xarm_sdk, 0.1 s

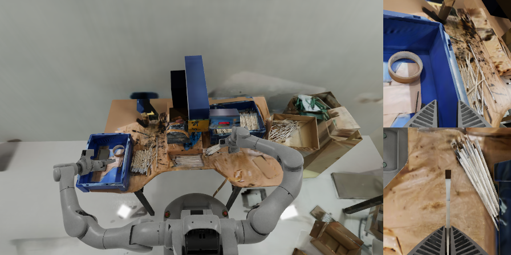R 564 -236 126, 17 0 -99, 98 4 17, 4. L 488 544 179, 53 -43 -73, -22 -90 38, 25. Camera -131 34 1445, 56 -1 -83, -2 -100 0
right.set_servo_cartesian([563.8, -235.6, 126.3, 170.2, 0.5, 92.0])
right.set_gripper_position(25)
left.set_servo_cartesian([487.9, 543.7, 179.2, 152.7, -34.6, 2.8])
left.set_gripper_position(177)

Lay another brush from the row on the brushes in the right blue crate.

right.set_servo_cartesian([567.5, -257.9, 140.1, 167.9, -0.5, 92.6])
right.set_gripper_position(4)
left.set_servo_cartesian([487.8, 543.7, 179.1, 152.7, -34.6, 2.8])
left.set_gripper_position(184)
